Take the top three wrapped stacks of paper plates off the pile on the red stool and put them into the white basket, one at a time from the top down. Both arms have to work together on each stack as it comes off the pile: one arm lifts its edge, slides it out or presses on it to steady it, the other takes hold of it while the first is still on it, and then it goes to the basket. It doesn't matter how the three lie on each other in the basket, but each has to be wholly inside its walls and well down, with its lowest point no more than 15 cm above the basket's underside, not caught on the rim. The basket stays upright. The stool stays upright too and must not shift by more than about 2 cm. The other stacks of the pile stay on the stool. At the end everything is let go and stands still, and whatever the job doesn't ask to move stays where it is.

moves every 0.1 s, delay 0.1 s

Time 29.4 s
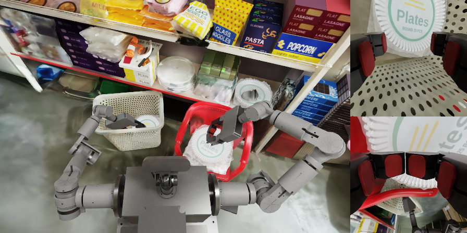C558 R558787393459590514471502404001e639663324 L437864447544588516589455506106e374763363

R498500470 L513432498501504494500
R498500471 L514430497501504494500
R499500479 L514431495501504494500
R499500486 L515431494501504494500
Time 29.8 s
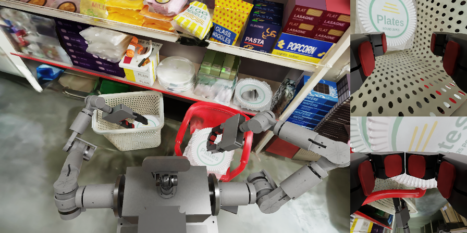C558 R557787382459590514471502404001e641662315 L443836446552584514585447500106e370755365

R500500493 L516431492501504494500
R500500498e495496498 L517432490500505493500
Re494496500 L519433486500505492500
L519434483499505492500
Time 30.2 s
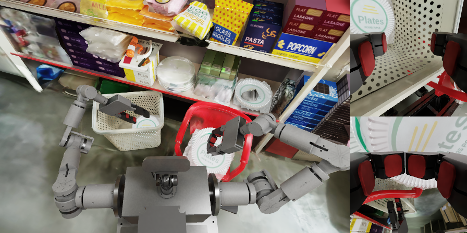C558 R557787379459590514471502404001e641661313 L450808443561578512579439495106e369745368

L523440473497506492500
L525443467497507491500
L528455456495507491500
L530465448494507491500e506515499
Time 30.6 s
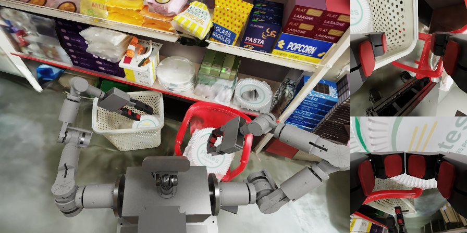C558 R557787379459590514471502404001e640661312 L460783431571570503570429491106e369739369

L532476442494507490500e506528496
L531488439493507491500
L532495438492506492500
L534499438492506492500
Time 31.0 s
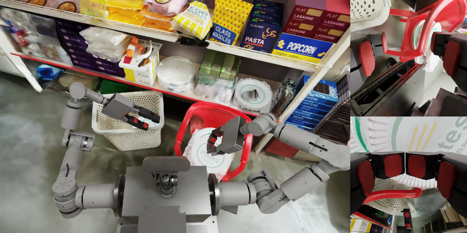C558 R557787379459590514471502404001e640661312 L474774408579560490559420491106e371749367

L536504439493505492500
L537506441494505492500
L541509443494505491500
L544512445495504491500
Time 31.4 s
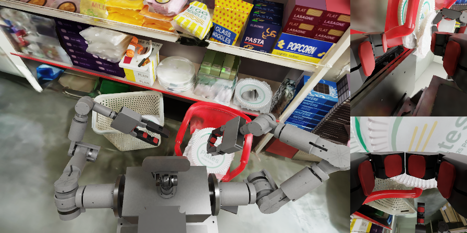C558 R557787379459590514471502404001e640661312 L490776383585548479549413495106e375766360

L549514451496503492500
L553515457496502492500
L556515466498500491500
L559515473500499491500
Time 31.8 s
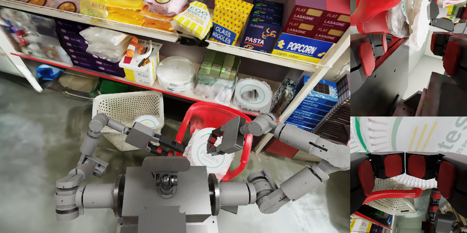C558 R557787379459590514471502404001e640661312 L511782364589537473537407498106e384784350

L552511482501499493500
L544508489502498494500
L534505494502498495500
L527504496501498497500
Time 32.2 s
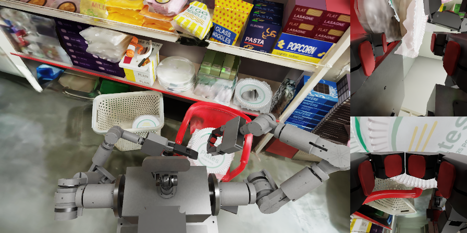C558 R557787379459590514471502404001e640661312 L532786356593528475528404496106e395794339

L521502498502498498500e502503496
L518501498502498498500e497501499
L509501500
L502501501
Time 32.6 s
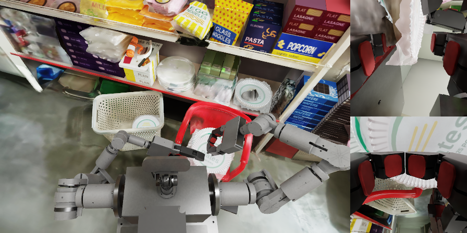C558 R557787379459590514471502404001e640661312 L540787355594525478525403494106e398795337

hold
hold
hold
L500501500500500500460
R500501499 L500502500500500500460
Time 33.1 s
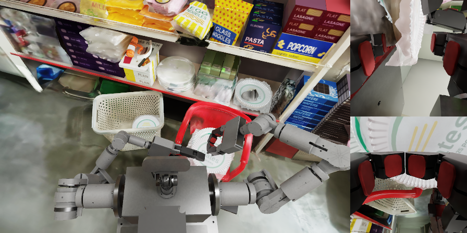C558 R557787379459590514471502404001e640661312 L540787355594525478525403494079e397796337

L500505500500500500460
L501507500500500500460e492499502
L501507500499500500478e490498503
L499508499499500500489
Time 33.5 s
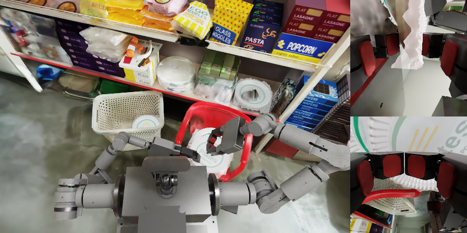C558 R557787379459590514470502404001e640661312 L540789356594525478524403494016e396796336

L500505500500500500492
L500504500500500500495
hold
hold
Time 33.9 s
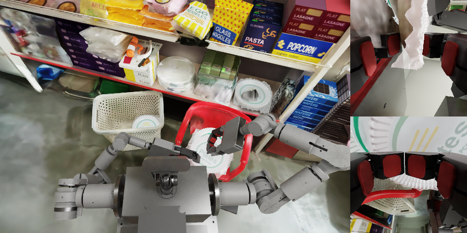C558 R557787379459590514470501404001e640661312 L540791356594525478524403493012e395796336

hold
hold
R501490502 L499495501
R502480503 L498490501
R511470518 L494479501
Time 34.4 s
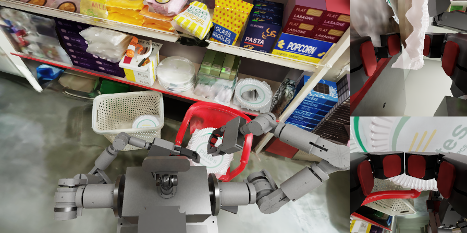C558 R558785378460591513470500404001e640661313 L540790356594525478524403495012e394795337

R520464533 L491470502
R528474544 L486468504
R531486548 L482469506e487485519
R524495537 L486478505e488488515
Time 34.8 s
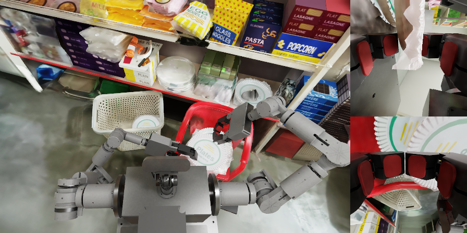C558 R567773393459590514470501405001e642663317 L535779357594525478525403496007e393792342

R516499524 L491487503
R507500510 L495494501
R502500503e503504505 L499497500
Re503503503
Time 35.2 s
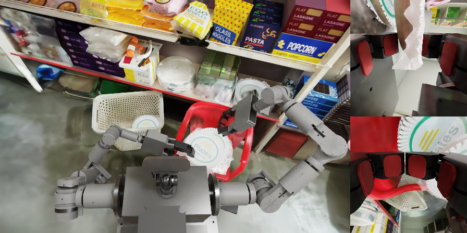C558 R573772402460590514470501405001e642665324 L532775358594525478525403496007e389789345

hold
hold
hold
L495496504
